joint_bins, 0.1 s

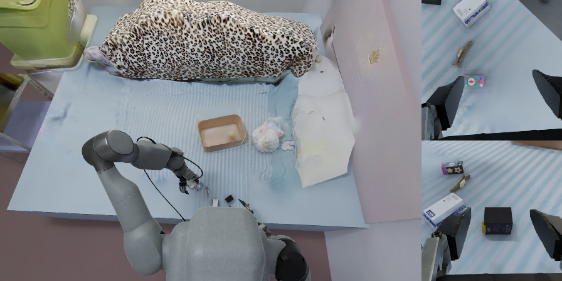R joints -118 63 26 117 5 8 -16, 234 -105 84, 71 53 -46, 60 -80 0, 64. L joints -56 -64 130 -111 -40 -8 30, 294 130 140, -22 -24 -94, -75 66 1, 70. Camera 39 33 1354, 41 1 -91, 5 -100 1

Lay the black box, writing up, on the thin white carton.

134 130 124 122 126 128 128 161 128 128 128 128 128 128 128 188
